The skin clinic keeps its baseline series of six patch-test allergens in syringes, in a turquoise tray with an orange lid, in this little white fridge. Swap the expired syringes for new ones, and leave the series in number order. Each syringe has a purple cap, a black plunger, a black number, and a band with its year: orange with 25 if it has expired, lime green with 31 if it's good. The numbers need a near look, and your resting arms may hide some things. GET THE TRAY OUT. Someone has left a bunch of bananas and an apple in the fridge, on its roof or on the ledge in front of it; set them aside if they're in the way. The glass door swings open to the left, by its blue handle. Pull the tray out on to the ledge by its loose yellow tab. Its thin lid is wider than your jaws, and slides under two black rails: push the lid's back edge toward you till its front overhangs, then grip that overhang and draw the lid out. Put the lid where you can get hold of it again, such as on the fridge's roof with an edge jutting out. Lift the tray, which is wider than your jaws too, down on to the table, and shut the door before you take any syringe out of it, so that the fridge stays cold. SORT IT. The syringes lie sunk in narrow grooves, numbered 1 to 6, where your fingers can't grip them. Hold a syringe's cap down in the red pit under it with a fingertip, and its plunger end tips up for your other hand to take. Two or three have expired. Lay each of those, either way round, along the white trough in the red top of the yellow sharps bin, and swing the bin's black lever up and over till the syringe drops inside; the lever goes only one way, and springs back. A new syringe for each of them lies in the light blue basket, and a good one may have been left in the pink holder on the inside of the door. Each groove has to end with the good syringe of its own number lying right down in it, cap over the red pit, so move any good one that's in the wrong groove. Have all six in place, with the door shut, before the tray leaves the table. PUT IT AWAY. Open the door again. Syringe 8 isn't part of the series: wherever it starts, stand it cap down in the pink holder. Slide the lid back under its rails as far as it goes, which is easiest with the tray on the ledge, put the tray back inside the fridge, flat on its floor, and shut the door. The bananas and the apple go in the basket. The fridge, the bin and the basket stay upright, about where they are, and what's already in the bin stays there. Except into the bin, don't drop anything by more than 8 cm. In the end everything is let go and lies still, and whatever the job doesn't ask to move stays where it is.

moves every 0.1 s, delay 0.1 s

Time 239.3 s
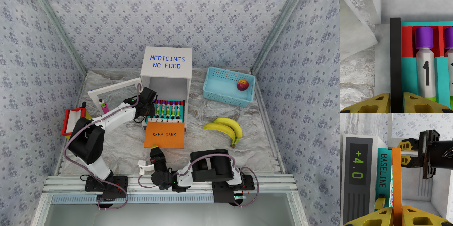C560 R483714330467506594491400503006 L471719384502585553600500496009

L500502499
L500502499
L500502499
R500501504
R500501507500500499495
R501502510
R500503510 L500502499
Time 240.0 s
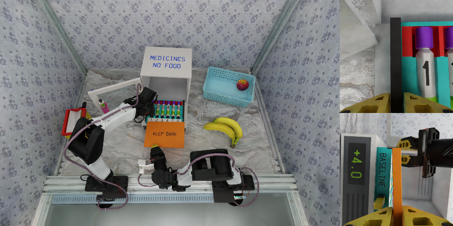C560 R483714332468506595492400503006 L471719384502585553600500496009

R499505509 L499502499
R499506507499498498495 L500502499
R499507506499498498495 L500502499
R499508505 L500502499
R499507503500498498495 L500502499
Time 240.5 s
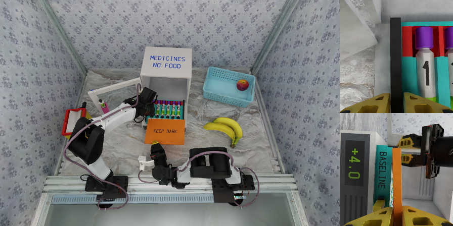C560 R483715336469506595491400504006 L471719384502584553600500496009

R499506501 L500502499
R499503500 L500502499
R499502499 L500502499
R500502499
R500503500 L500502499
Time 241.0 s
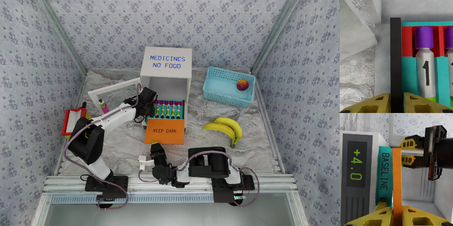C560 R483716336468506594491400504006 L471719384502584553600500496009

R501503500 L499502499
R502503500 L499502499
R502502500
R502502500
R502502500 L499502499
R502502500 L499502499
R502502500
R502502500
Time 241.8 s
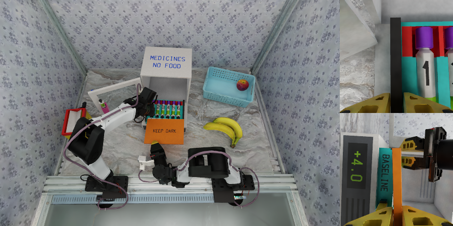C560 R483716336467506594491400504006 L471719384503584554600500496009

R501502500 L500502499
R501502500 L499502499
L499502499
R501502500
hold
hold
L499502500
L499502499
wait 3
R497502500
R494502501
R490502501
R487502502 L499502499
R487502502 L499502499
R490501501 L499502499
